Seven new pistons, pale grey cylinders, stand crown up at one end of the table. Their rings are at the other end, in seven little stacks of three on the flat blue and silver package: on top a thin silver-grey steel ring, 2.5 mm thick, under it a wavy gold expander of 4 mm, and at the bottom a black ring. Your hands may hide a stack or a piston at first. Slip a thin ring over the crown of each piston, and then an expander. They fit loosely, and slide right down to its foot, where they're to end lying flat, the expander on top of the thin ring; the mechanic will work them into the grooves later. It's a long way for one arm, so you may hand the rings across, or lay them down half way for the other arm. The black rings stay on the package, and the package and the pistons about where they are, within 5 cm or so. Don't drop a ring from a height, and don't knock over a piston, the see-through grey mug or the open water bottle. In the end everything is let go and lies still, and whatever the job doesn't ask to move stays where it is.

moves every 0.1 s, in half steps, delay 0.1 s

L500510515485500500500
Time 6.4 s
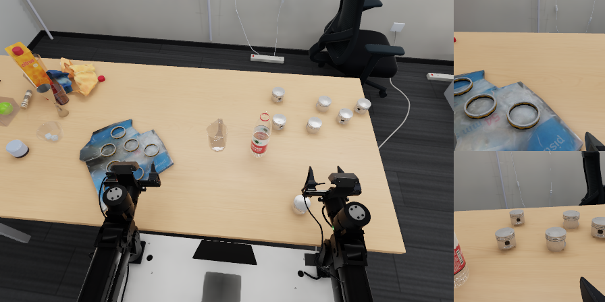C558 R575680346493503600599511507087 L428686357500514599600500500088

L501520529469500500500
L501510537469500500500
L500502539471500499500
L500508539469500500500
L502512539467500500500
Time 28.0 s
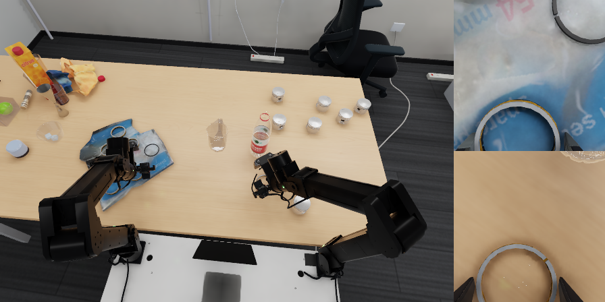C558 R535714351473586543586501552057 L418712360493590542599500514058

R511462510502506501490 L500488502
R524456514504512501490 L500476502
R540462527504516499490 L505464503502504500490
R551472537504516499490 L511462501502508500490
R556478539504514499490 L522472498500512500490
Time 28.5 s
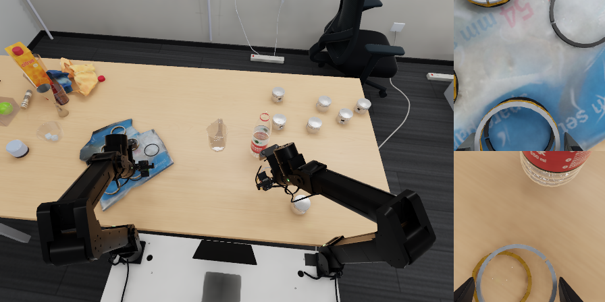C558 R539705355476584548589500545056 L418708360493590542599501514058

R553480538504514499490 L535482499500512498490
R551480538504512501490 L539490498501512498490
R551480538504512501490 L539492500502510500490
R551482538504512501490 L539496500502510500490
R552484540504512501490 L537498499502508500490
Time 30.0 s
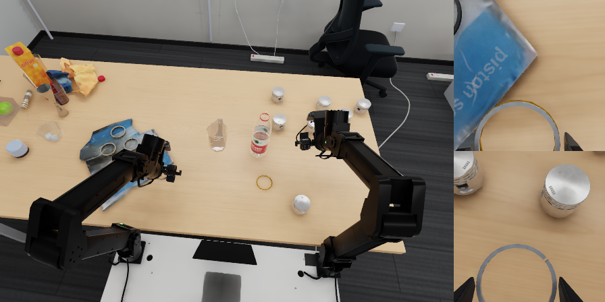C558 R580694387497577563600497508056 L445706358506591541599501483058

R553490546507512502490 L541496506503510497490
R553492546509512502490 L540498504504510499490
R553494546509514502490 L540498504504508499490
R553494546509514502490 L540496504503508497490
R554496548507514502490 L541496506503508497490
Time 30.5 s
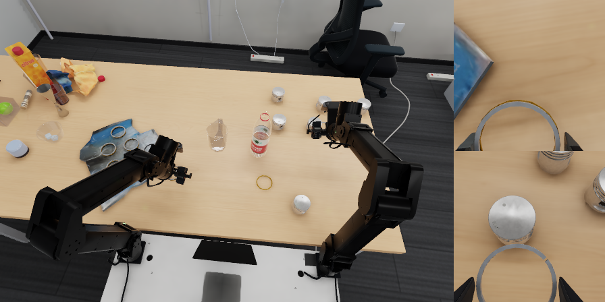C558 R593693397504574567600498496056 L455706357509591540597501474058

R554498548507514502490 L541496506503510497490
R553504546509516502490 L540498504503510497490
R555506546508516500490 L540498504503510497490
R558508547508516500490 L542496504504508499490
R557508545508516500490 L542496504504508499490
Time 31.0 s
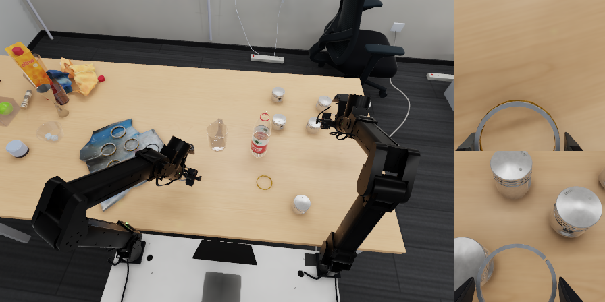C558 R605696408512572569599499485056 L464707357513591539594501465058

R557510545508516500490 L542496504503508497490
R552508542506514500490 L538498505503508497490
R536504528506510500490 L526496506503506497490
R531502523506510500490 L522496505501504498490
R529502526506510500490 L524496504501504498490
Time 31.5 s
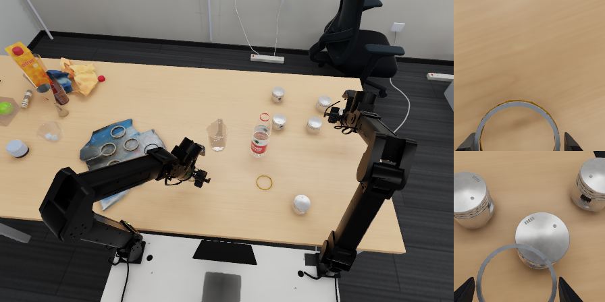C558 R615699415518569570597500476056 L470707356516591539591501459058

R529502524504508501490 L523498502501504498490
R525502518504506501490 L519496503503504497490
R518500514504506501490 L516496504
R513504509 L516496506503502497490
R508504506 L518496506501504498490
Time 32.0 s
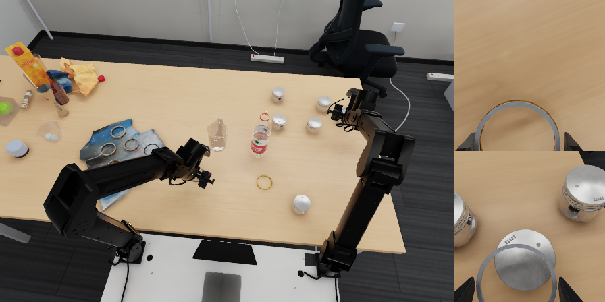C558 R619701420521568570596501471056 L474707356517591538590501456058

R506506507 L520494505
R504508507 L521496503501504498490
R503510505 L521498501501504498490
R505504503 L513498503
R504500501 L509496504
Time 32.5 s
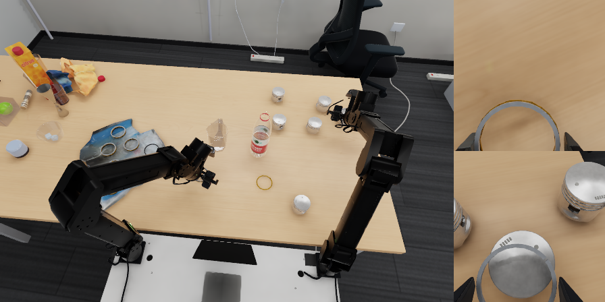C558 R620703420521568570596501471056 L478707356518591537588501453058

R504500501 L507494504
R504500501 L505494505
L505496505
L505496505
L503496503
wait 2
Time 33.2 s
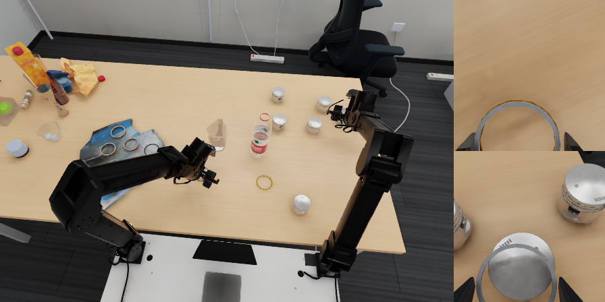C558 R620703421521567571595501470056 L478707356519591538588501453058

hold
R503504503
R503508505
R506508509
R507504511
R507502511
R503502512
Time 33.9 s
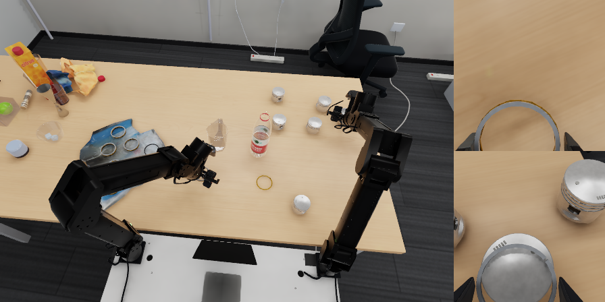C558 R621705422522567571595501470056 L478707357519590538588501453058

R501502506
R500500502
hold
R500502500
R500500500
R500500502
R500502502494498501490
